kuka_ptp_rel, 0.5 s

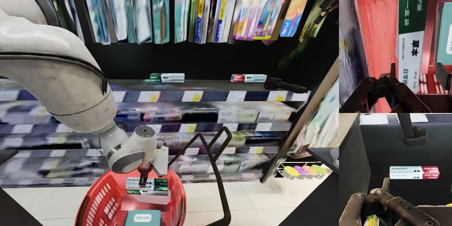R joints -4 -62 -7 -160 -3 126 -8, 348 -630 291, 46 1 -89, 0 100 0, 87. L joints -98 77 17 -101 -41 168 -140, 172 109 -394, 14 11 -98, -99 6 -13, 61. Camera -217 -4 198, 88 -2 -47, -2 -100 1

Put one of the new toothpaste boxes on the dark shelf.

L: PTP_REL {A1 1.12, A2 8.52, A3 0.24, A4 9.54, A5 0.10, A6 -1.11, A7 -1.56}
L: GRIP(60.2)
